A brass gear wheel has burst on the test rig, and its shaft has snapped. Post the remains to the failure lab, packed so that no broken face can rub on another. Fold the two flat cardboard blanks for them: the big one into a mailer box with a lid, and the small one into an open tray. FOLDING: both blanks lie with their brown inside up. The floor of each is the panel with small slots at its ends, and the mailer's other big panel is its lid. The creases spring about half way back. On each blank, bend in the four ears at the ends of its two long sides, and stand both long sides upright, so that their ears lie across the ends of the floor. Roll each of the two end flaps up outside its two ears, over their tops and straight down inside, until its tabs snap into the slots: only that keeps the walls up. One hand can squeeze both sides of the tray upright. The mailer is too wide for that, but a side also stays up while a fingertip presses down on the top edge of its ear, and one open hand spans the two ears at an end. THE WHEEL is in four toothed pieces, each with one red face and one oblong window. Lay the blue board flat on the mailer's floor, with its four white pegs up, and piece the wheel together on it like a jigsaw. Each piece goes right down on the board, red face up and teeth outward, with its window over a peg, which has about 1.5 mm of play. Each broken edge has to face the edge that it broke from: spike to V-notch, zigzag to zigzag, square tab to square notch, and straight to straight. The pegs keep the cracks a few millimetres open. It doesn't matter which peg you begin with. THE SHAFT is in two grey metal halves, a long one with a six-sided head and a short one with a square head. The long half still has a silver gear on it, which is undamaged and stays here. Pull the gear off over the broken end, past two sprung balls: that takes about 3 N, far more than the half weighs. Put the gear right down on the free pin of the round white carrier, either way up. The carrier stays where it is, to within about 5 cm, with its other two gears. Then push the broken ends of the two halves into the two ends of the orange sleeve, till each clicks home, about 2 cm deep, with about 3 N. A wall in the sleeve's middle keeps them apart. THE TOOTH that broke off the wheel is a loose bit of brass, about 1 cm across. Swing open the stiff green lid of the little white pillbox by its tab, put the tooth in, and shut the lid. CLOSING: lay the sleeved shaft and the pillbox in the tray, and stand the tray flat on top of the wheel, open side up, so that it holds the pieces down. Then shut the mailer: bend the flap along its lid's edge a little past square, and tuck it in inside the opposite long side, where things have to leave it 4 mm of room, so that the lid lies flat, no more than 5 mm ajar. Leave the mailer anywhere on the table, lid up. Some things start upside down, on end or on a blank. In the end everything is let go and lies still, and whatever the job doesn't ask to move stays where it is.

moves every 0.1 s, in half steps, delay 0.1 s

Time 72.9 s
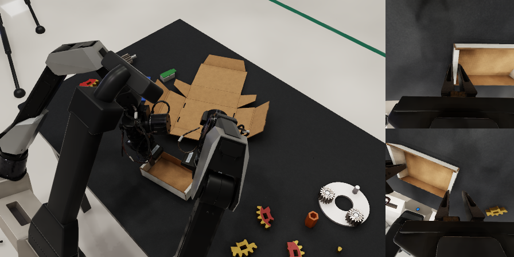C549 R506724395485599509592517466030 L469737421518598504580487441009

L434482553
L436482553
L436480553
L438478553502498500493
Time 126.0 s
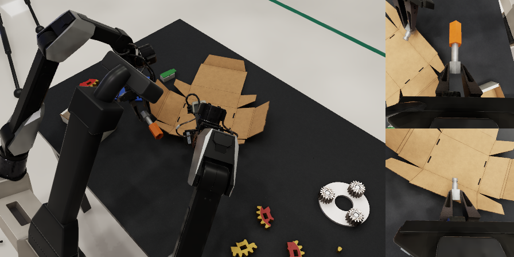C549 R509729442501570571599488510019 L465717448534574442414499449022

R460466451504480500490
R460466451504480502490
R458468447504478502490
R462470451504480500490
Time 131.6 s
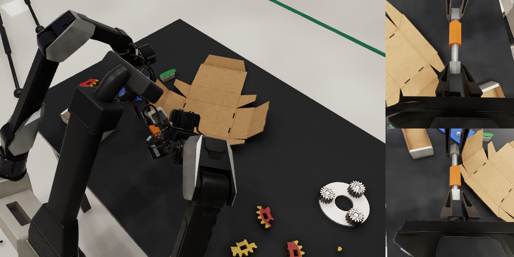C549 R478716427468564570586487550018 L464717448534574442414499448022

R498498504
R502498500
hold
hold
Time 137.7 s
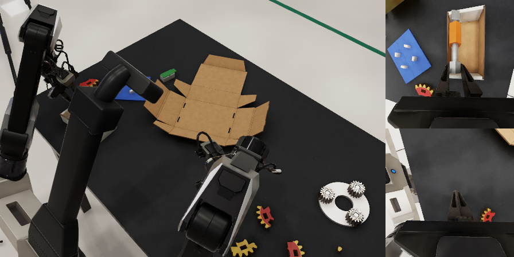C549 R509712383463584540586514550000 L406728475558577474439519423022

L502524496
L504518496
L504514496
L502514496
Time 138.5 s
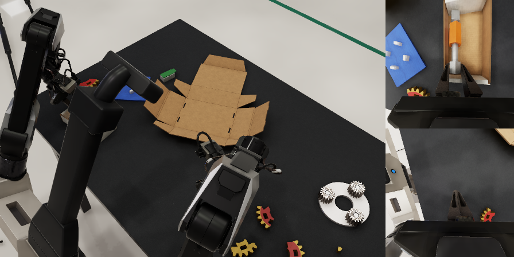C549 R509712383463584540586514550000 L406735475558577473439519423022

L504502496
L502502496
hold
hold
hold
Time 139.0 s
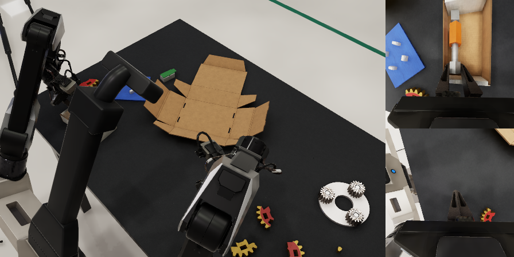C549 R509712383463584540586514550000 L406736474558577473440518422022

hold
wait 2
L500500500500500500514
L500500500500500500507
L500500500500500500505
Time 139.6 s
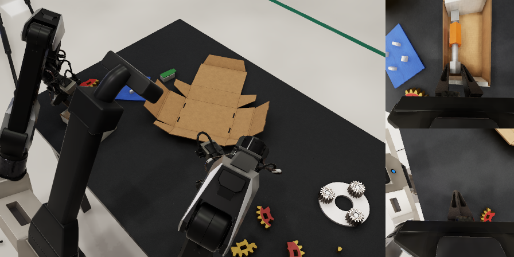C549 R509712383463584540586514550000 L407736474558577473440518422027

hold
hold
hold
hold
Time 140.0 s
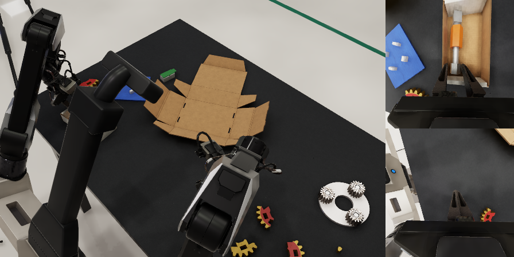C549 R509712383463584540586514550000 L407736474558577473440518422029

L498484500
L498466502502502500500
L498440506
L499422508
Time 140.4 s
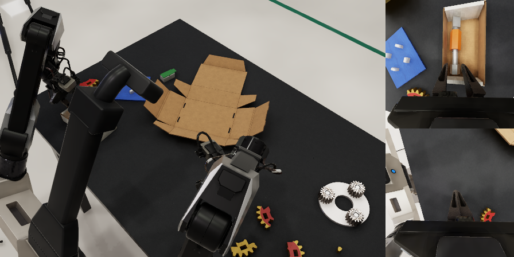C549 R509712383463584540586514550000 L407733473559576471440517422029

L526448496510496499500
L553482484514492499500
L570494467518496495500
L550492474516500495500
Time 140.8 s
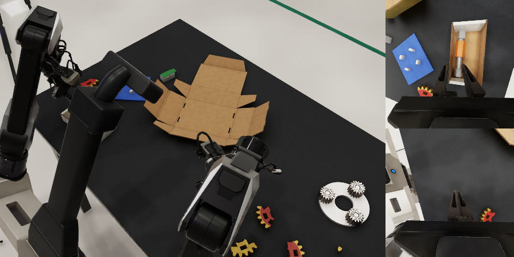C549 R509712383463584540586514550000 L413725472560577478445520419029

L550490472518500495500
L560498471516494497500
L571494463522498494500
L546492472516502493500
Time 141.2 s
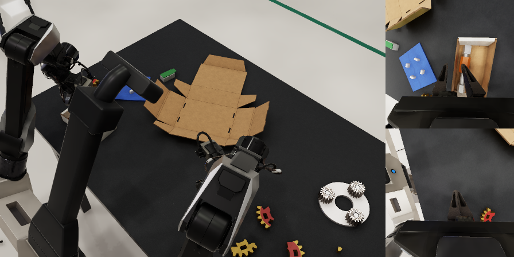C549 R509712383463584540586514550000 L424725468561578488450527418029

L546492472514502493500
L556500474514492497500
L571496463516496493500
L546494470510500493500
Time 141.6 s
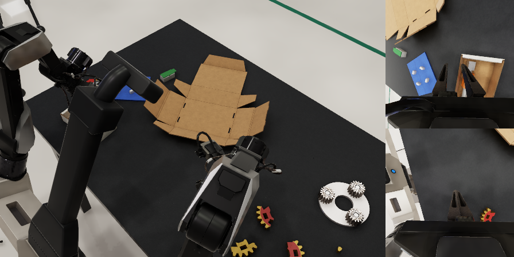C549 R509712383463584540586514550000 L433726464562578497453535419029

L546496472510500493500
L556502474514492497500
L569502461512496495500
L546504468506500496500
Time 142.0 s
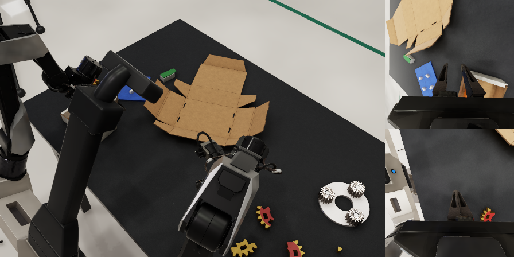C549 R509712383463584540586514550000 L445725459565575509459545421029

L546506472506498498500
L556508474510492499500
L571506463510496497500
L550506474506498498500
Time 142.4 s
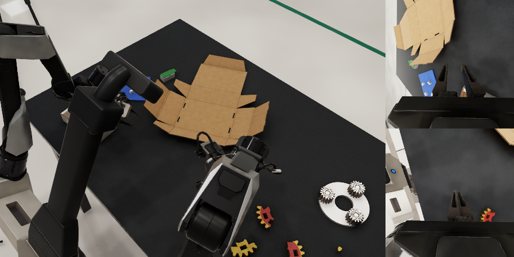C549 R509712383463584540586514550000 L455725454566573518464552422029

L550506474508496497500
L558506474512492497500
L573506462512494495500
L548510474506496500500
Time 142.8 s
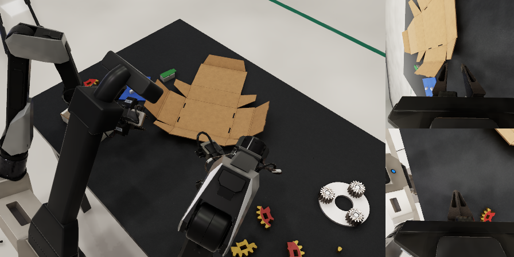C549 R509712383463584540586514550000 L464725450567570525468557425029

L550512472506496500500
L560506473512492499500
L570508465512494497500
L548510474508496499500
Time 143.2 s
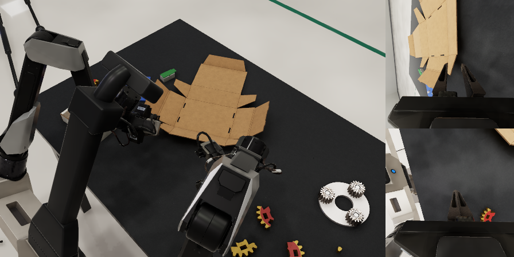C549 R509712383463584540586514550000 L476726444566566535474564428029

L541510479506496500500
L539506483508496499500
L537506481506498500500
L531508484506498500500
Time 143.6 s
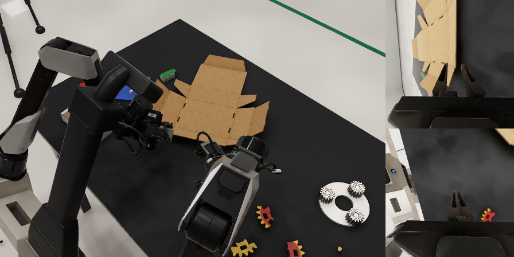C549 R509712383463584540586514550000 L484726441566564540477568430029

L525504488506498500500
L519504491
L517502493504498500500
L518500495
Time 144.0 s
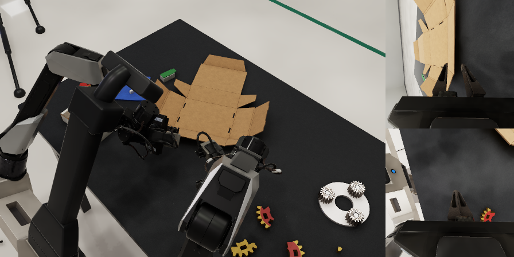C549 R509712383463584540586514550000 L489727439565562543479570432029

L517504493504498500500
L516502495
L510504495
L506500498
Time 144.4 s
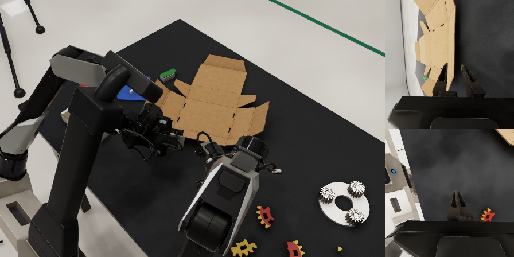C549 R509712383463584540586514550000 L491727438565561545480571433029

hold
hold
hold
hold
hold
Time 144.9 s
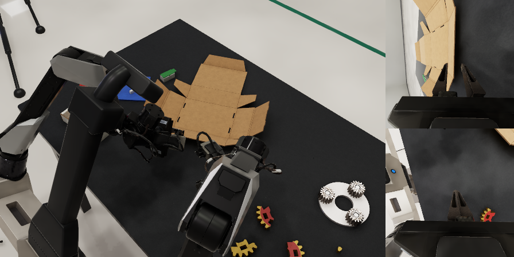C549 R509712383463584540586514550000 L492727437565561545480571433029

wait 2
L515510507500500500509
L529518514500498498509
L536526519500498498506
L534528520
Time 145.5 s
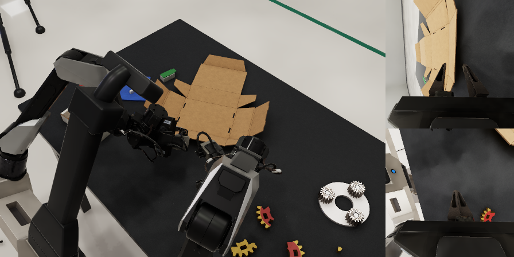C549 R509712383463584540586514550000 L494728438565560546481572433037

L524526524
L514524525
L508522525
L505512516
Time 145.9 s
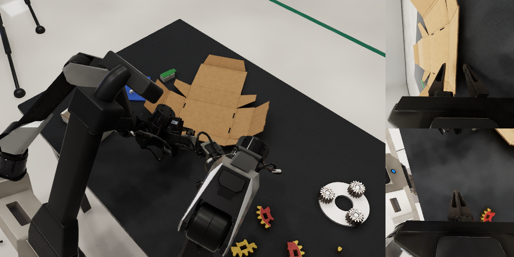C549 R509712383463584540586514550000 L500733442565560546481572433038

L503508514
L505508514
L505510518
L503510516
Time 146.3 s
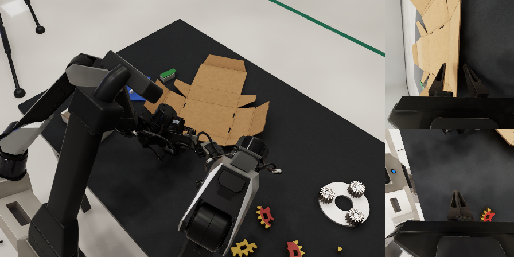C549 R509712383463584540586514550000 L500735445565561546481571433038

L503510516
L503508514
L503506510
L500504506
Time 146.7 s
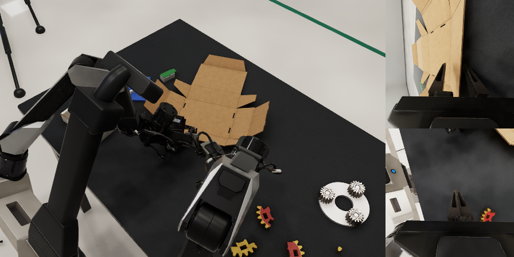C549 R509712383463584540586514550000 L501736447566560546481572433038

L498504504
L498506502
L498504502
L498504502
L498504502
L498504502
L498504502
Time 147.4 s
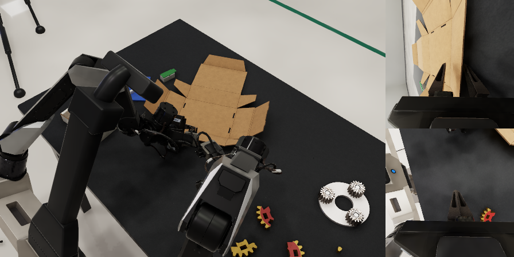C549 R509712383463584540586514550000 L501736447566560546482572433038

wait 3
L498502500500500500462
L498502500500500500462
L502498498500500498477
L502500494498502500495
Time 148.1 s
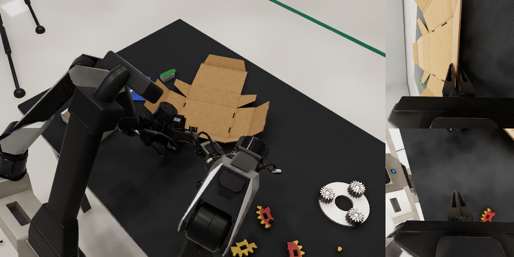C549 R509712383463584540586514550000 L501736449566559547483573433005

L497510492
L497508492
L498508494
L498506494
L498504496
L500502498
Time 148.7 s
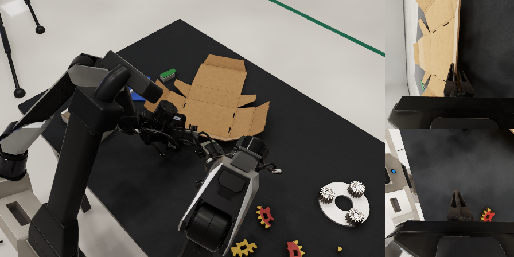C549 R509712383463584540586514550000 L502735449566559547483573433003

L500500500
hold
hold
hold
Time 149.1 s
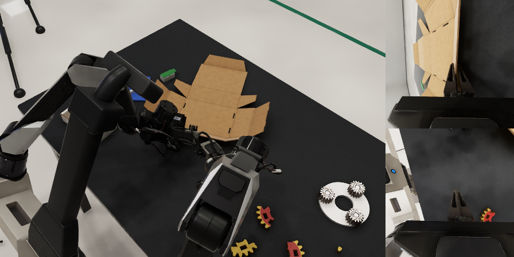C549 R509712383463584540586514550000 L501735449566560546482572433003

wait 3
R496502502 L482496479486508505498
R494506504 L467492456475518510498
R492506507 L456490447471522512498
R494508506 L452490449473522514498
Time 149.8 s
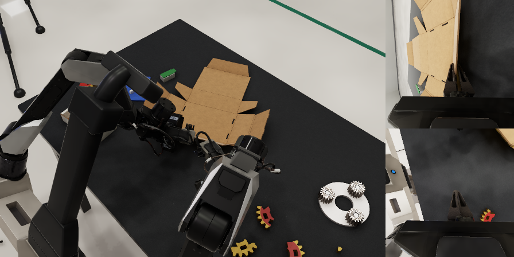C549 R509712384463584540585514550000 L498735443567567533474563427003

R494506506 L452490451473522514498
R494508506 L454490453473522516498
R492508507 L456490453473520518499
R494510506 L458488455475520518499
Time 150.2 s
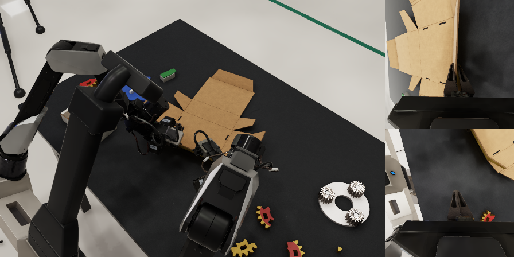C549 R508712385463584541585513550000 L490734433562578508456543421003

R494510504 L462490455477522518499
R494510504 L467490456477522518499
R494508502 L482490477489512509499
R496506504 L489490481490510507499
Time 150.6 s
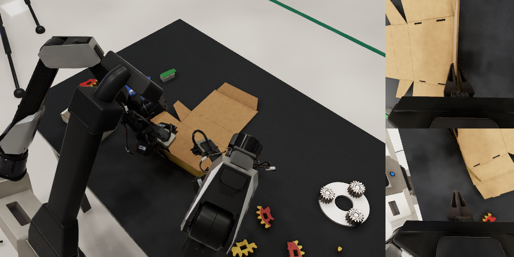C549 R507713386463584541585513550000 L482733423551585484440521423003

R496506504 L486490477489512509499
R496508504 L488490477489512509499
R498506502 L499490490496506502499
R498506502 L503490492498506500499
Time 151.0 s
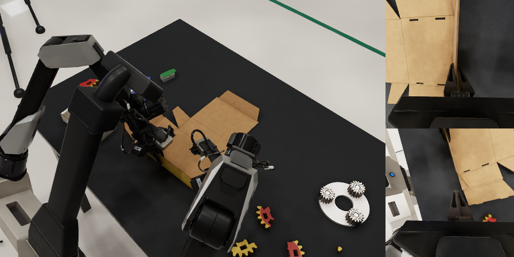C549 R506714387463583541585513550000 L478733418542587473433509426003

R498506502 L501490490496506502499
R498506502 L501490490496506502499
R498504502 L504490494498506500499
R496506502 L506490494498504498499
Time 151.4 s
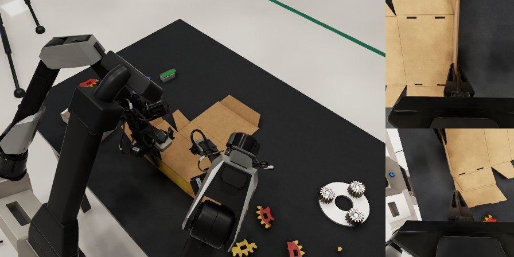C549 R506714387463584541585513550000 L476733415535588467430502429003

R496506502 L506490494496504498499
R498504502 L506490494496506498499
R500504500 L510490499
R500504500 L514490505504500494499
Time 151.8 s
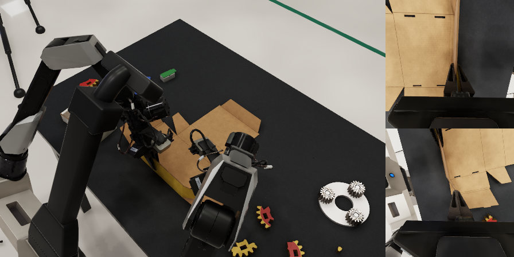C549 R506714387463584541585513550000 L474733412531587462427496432003

R500504500 L517490507504498494499
R500504500 L517490507503498492499
L515490507503498492499
L515490507503498492499
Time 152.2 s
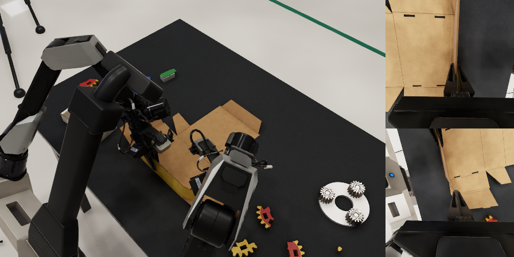C549 R506715387463584540585514550000 L474733412530587462427496432003

L513490507504498494499
L510490505
L508492503
L506494504
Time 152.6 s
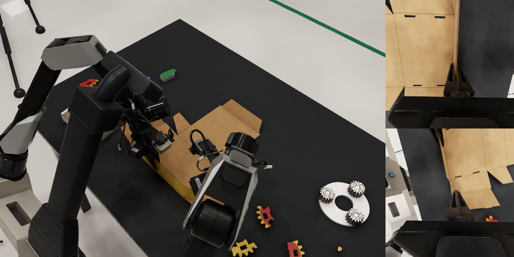C549 R506715387463584540585514550000 L475733412531587463427497432003

L504494502
L502496502
hold
hold
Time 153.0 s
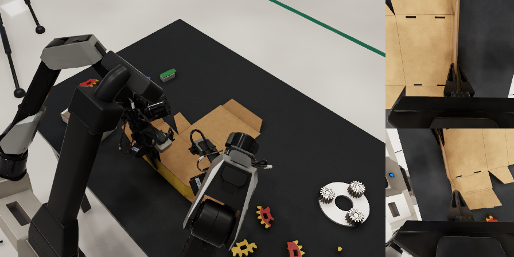C549 R506715387463584540585514550000 L475733413532587463427498432003

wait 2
R487524489
R474550478
R472552470
R485552481
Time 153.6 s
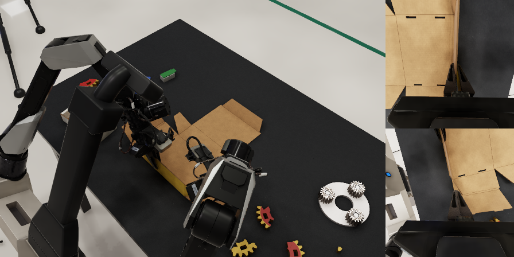C549 R503721385463584540585514550000 L475732413533587463427499432003

R493558492
R511542511
R524520526
R528502550
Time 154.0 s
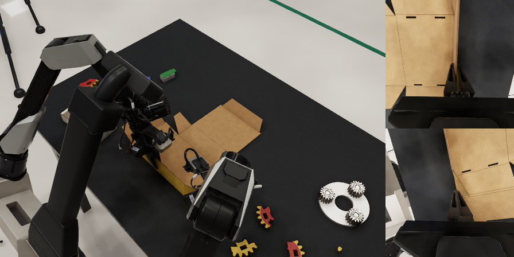C549 R503729385463584540586514550000 L475732413533587464427499432003

R520500557
R506502558
R494504559
R496484530
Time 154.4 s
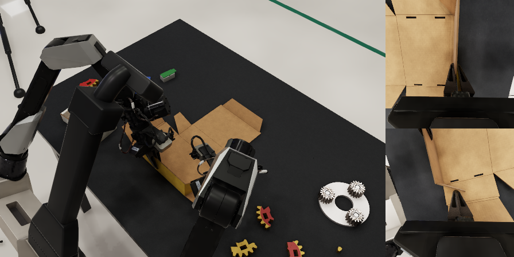C549 R506729395463584540586514550000 L475732413533587464427499431003

R502464500
R509450487
R511442487
R535466505503510508500
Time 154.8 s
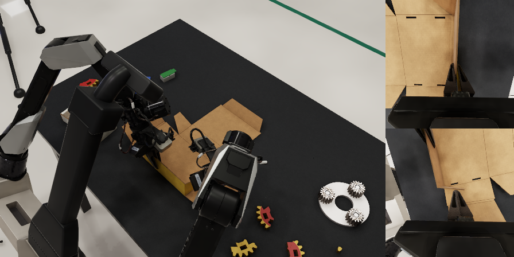C549 R505724396462584538585515550000 L475732413533587464427499431003

R560490524499520516500
R560508526497520514500
R554516524495518516500
R558516526496520520500
